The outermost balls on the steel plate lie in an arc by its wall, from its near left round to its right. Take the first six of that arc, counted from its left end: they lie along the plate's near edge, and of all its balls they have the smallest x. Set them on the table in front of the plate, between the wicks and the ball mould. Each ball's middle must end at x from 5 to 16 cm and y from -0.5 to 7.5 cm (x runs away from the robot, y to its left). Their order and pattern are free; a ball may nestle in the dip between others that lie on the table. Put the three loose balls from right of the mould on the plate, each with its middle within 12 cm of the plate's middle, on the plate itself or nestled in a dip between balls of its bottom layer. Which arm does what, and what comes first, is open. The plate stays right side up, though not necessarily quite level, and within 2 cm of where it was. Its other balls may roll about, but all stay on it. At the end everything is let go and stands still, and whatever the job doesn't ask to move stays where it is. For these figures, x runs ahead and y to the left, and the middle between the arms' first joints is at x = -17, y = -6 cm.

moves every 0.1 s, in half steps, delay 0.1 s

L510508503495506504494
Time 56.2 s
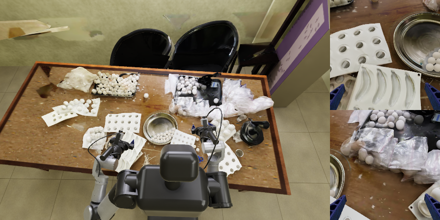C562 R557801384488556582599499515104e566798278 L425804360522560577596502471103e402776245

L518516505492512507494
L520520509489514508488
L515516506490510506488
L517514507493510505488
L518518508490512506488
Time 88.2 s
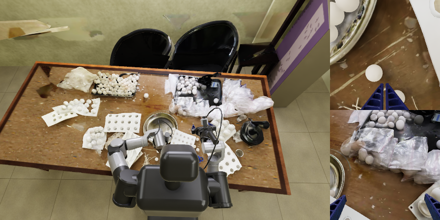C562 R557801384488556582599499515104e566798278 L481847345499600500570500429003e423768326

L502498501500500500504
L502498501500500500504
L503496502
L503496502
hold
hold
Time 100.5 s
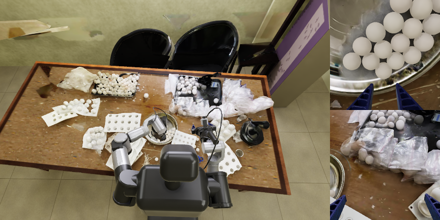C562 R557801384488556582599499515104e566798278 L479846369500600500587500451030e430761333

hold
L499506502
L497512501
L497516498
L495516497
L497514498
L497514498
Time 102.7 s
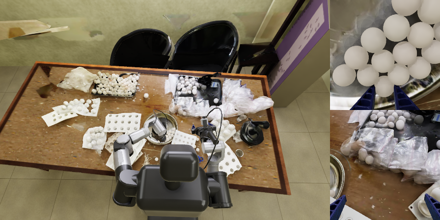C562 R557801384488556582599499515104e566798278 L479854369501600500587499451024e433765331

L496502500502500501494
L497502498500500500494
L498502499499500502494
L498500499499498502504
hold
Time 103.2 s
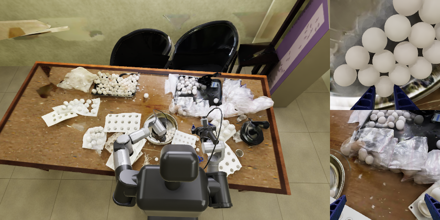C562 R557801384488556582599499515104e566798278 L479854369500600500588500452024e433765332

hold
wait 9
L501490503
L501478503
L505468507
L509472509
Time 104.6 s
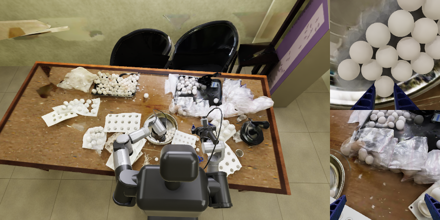C562 R557801384488556582599499515104e566798278 L478851369499600500588501452024e431763332

L506478497502502497500
L504480484
L504480477499504497500
L504480477
L503480479501504498500
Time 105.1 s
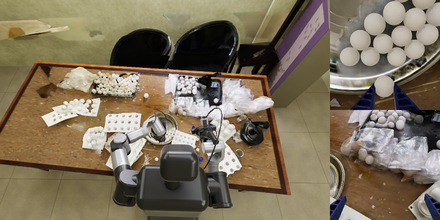C562 R557801384488556582599499515104e566798278 L478847365499600500587500450024e428762332

L504486484
L504494481
L501500478501502498500
L499502472501504498500
L499502472
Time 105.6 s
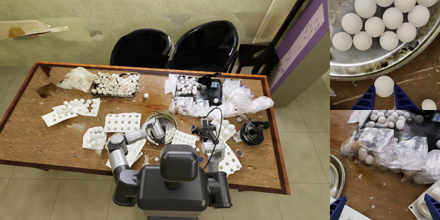C562 R557801384488556582599499515104e566798278 L477846358500600501586501448024e424762330

L500502470498504499500
L502502471
L502502476501504498500
L499502477
L500504475
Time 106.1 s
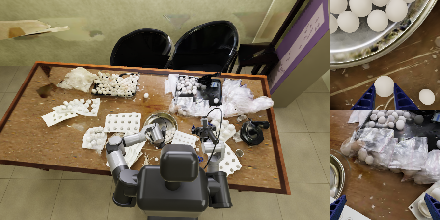C562 R557801384488556582599499515104e566798278 L476847351499600500584501446024e421764328

L503504474501504498500e490514485
L502504476
L504502477
L503502483499502497500
L503502483
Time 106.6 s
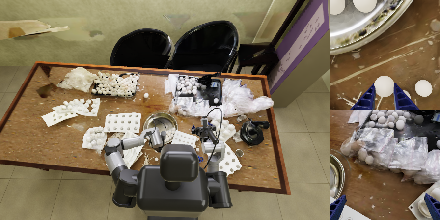C562 R557801384488556582599499515104e566798278 L475848346500600500583500444024e418765325

L502502485501502498500
L502502488
L504506493
L505508496
L505508496
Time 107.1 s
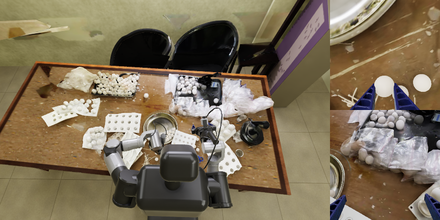C562 R557801384488556582599499515104e566798278 L475849343500600500583501444024e417766324

L505508498
L505508498
L505508498501502498500
L505508498
L505506498
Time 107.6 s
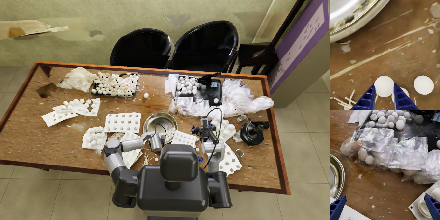C562 R557801384488556582599499515104e566798278 L475852342500600501582501443024e417767323

L504506497
L505508498
L505508498
L505508498
L505508498
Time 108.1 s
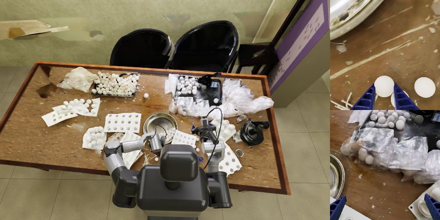C562 R557801384488556582599499515104e566798278 L474854341500600501582501443024e417768323

L505504498
L506500501499500497514
L506498501499500497506
L505498503
L505498503
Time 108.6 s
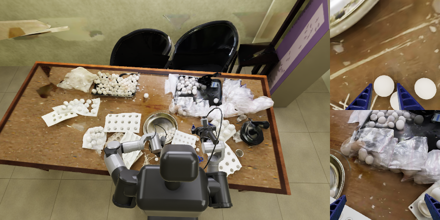C562 R557801384488556582599499515104e566798278 L474855341500600500582500443030e417769322

L505498503
L504498500
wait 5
L502488501
L501476503
L499470506
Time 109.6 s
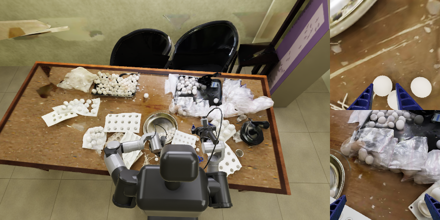C562 R557801384488556582599499515104e566798278 L475852341501600500582499443030e417768323

L501476514502502501500
L505480524
L506482526
L506484526502502501500
L506484526502504501500
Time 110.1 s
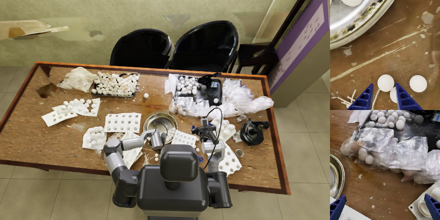C562 R557801384488556582599499515104e566798278 L477847345501600500581500441030e418766325

L504488518
L504494521
L505500524499502502500
L507500532
L507500532500502500500
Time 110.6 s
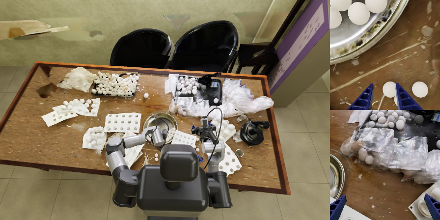C562 R557801384488556582599499515104e566798278 L479846350500600500580500440030e422764328

L507498532
L507498532502502501500
L504498521
L505500519
L507500524500502500500
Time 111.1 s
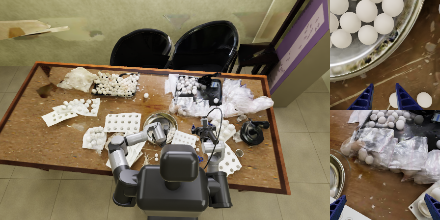C562 R557801384488556582599499515104e566798278 L480846356500600501579500438030e426763330

L508498527
L506498526500502500500
L506500522
L506498522
L505498519
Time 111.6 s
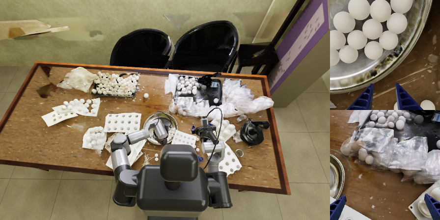C562 R557801384488556582599499515104e566798278 L482846362501600500577499437030e429763332

L504498518502502501500
L502500513
L502500513
L502500513
L502500513
